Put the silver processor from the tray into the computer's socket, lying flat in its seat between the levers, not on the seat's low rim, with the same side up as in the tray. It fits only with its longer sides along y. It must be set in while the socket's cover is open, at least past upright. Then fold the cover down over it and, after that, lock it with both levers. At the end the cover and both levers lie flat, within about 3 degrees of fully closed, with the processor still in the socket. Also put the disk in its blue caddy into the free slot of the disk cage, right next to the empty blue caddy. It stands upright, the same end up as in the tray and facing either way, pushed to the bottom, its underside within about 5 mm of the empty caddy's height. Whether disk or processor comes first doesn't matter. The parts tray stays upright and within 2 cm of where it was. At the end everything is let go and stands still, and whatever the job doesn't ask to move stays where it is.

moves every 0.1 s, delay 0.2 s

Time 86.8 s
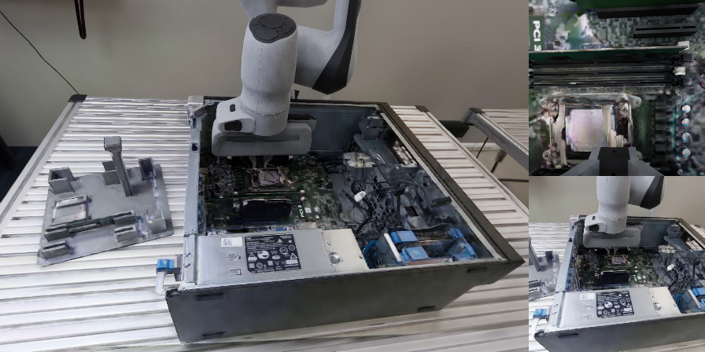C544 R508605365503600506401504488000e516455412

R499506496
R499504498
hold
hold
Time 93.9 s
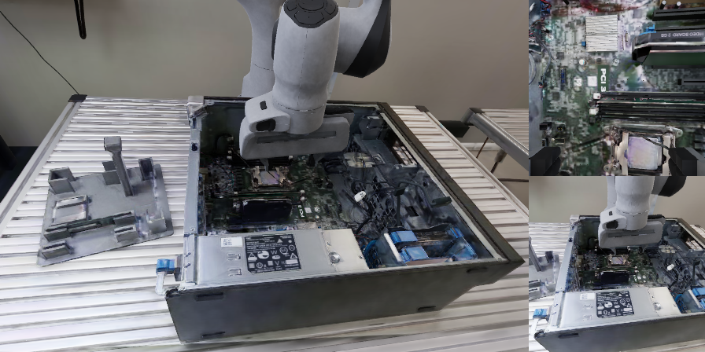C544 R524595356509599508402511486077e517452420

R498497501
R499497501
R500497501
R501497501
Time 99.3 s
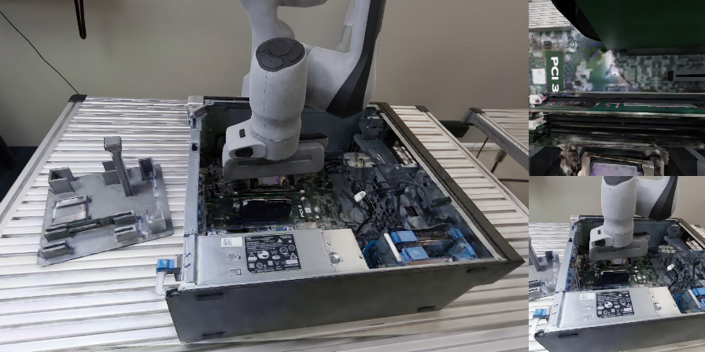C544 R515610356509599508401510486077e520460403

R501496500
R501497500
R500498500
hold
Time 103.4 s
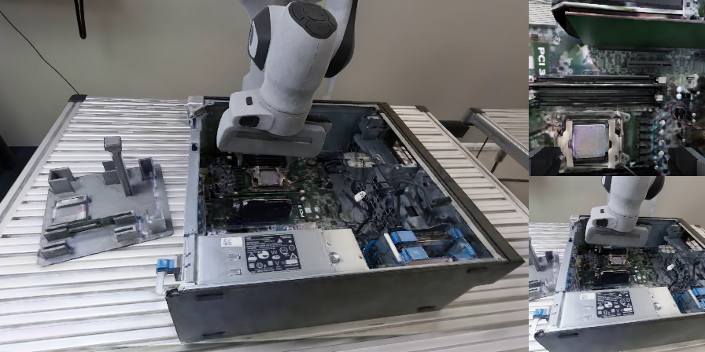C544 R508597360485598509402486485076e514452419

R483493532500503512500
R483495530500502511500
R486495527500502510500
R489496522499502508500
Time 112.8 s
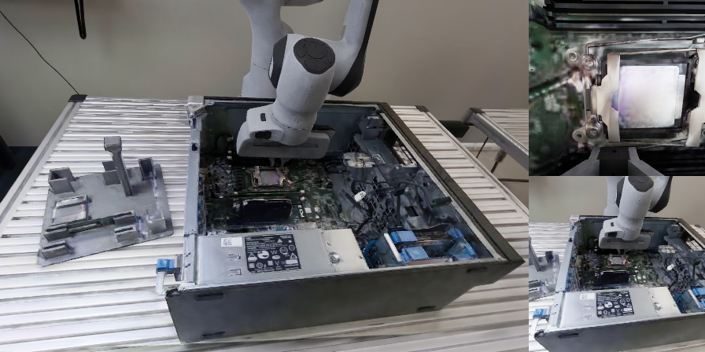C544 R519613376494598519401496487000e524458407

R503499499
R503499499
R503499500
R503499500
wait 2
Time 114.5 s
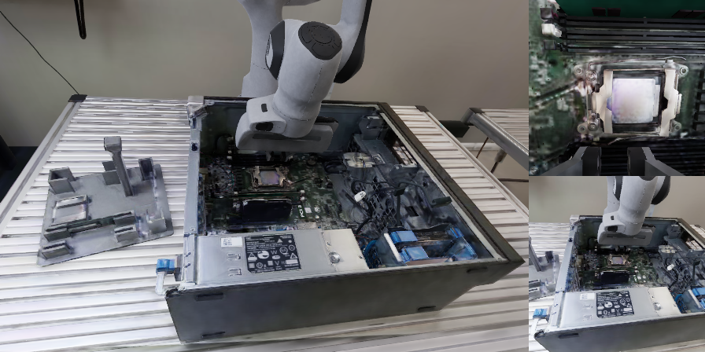C544 R518602372493598519401495485028e517453420

R490436501495501495531
R492453505496502497520
R494471508497502498500
R496487511
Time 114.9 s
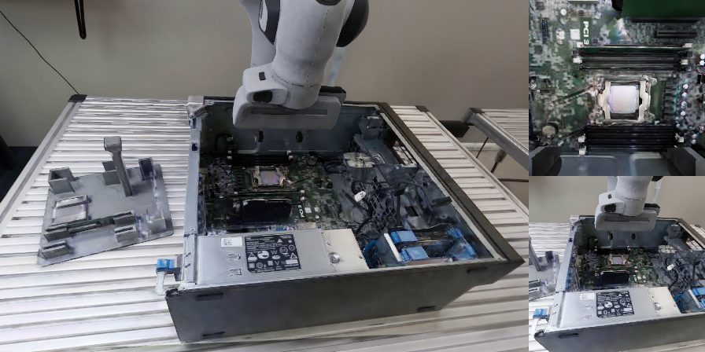C544 R516585369498599515401500486077e506449438

R497497513
R496501512
R496500511
R496499509
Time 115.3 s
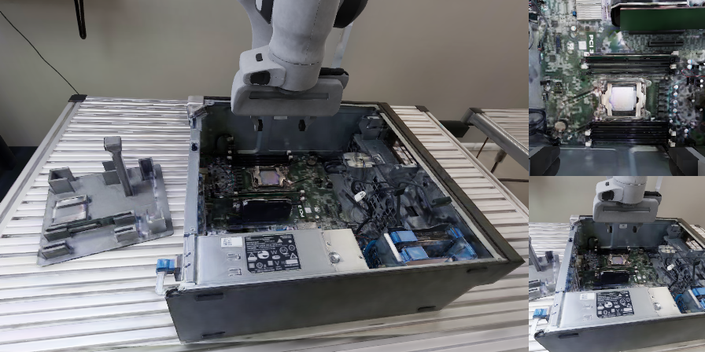C544 R516582369500599514401502487077e502449445

R498497506
R499496503
R500496501
R500497500
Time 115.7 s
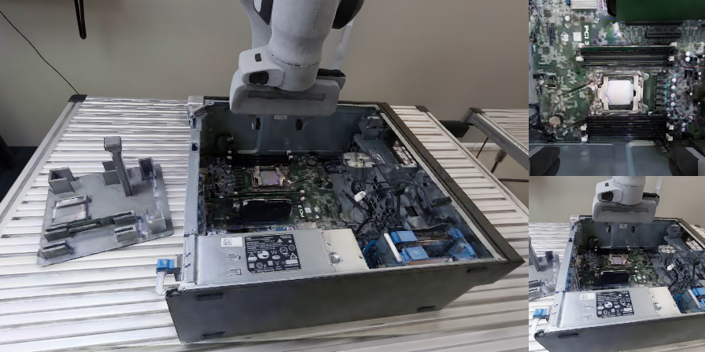C544 R515582371498599514401500487077e501449447

hold
hold
hold
R499502499
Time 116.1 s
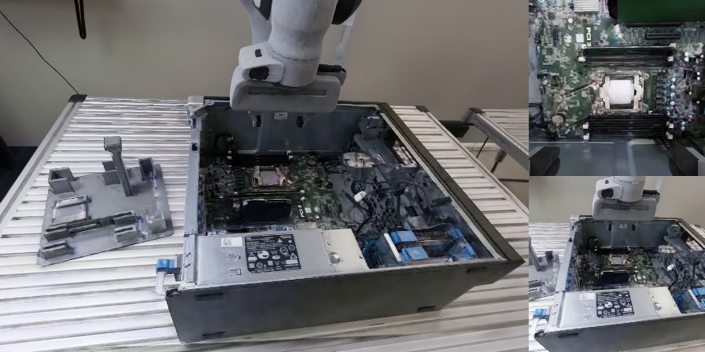C544 R515581372499599513401501487077e500449448

R499502499
R499502499
R499502499
R500502499
R500502499
R500502499
R500502499
R500502499
R500502499
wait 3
R500500498
R501499497
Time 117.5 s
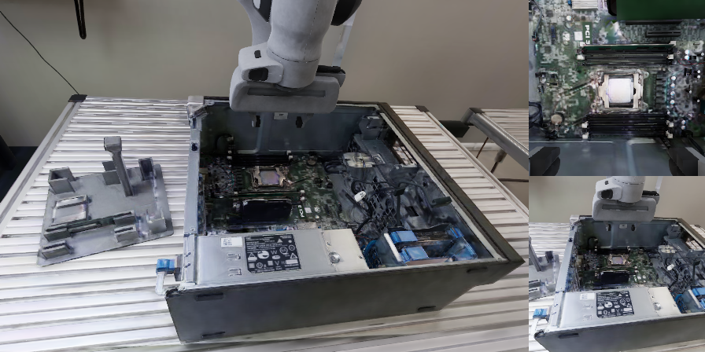C544 R515582372499599514401500487077e501449448

R501499497
R501499498
hold
hold
hold
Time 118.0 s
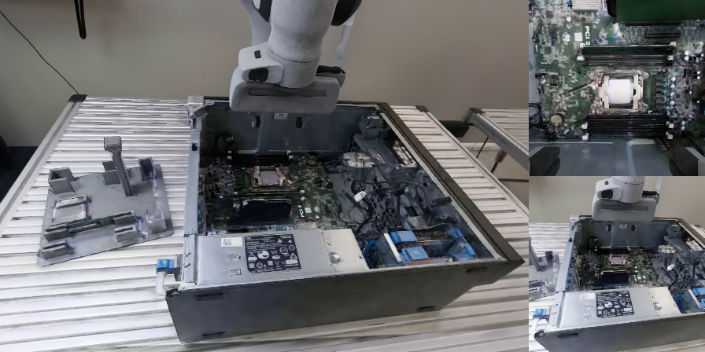C544 R515582372499599514401500487077e501449448

hold
hold
hold
hold
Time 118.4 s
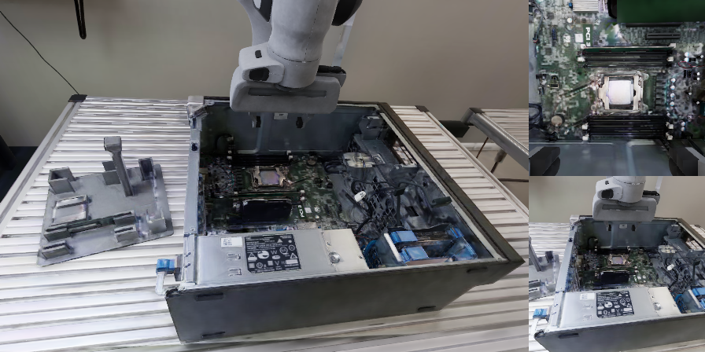C544 R515582371498599514401500487077e501449448

hold
hold
hold
hold
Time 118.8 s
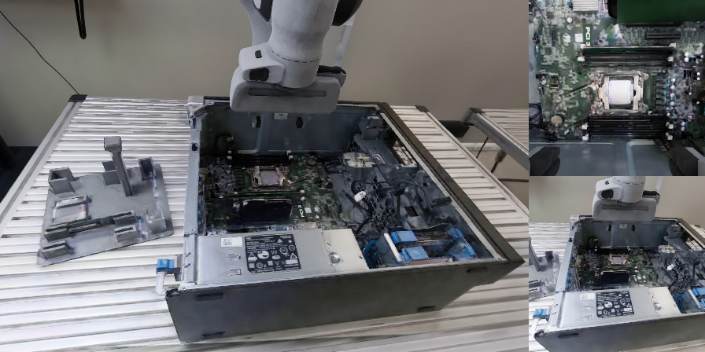C544 R515582371498599514401500487077e501449448

done
